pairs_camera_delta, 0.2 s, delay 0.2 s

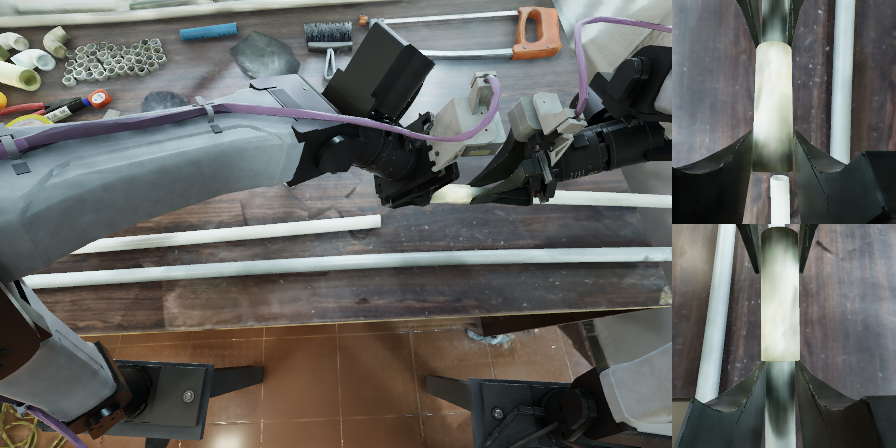R 204 -47 496, -89 22 40, -6 -92 38, 21. L 124 -48 481, 77 20 60, 5 92 -38, 29. Camera 540, -3 -37 -93

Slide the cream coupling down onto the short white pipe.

R: position x=-2 y=-1 z=-1 rotation rx=+0.1 ry=-0.5 rz=+0.2 grip=-21 | L: position x=+0 y=+1 z=+1 rotation rx=+0.0 ry=-0.5 rz=+0.2 grip=+19
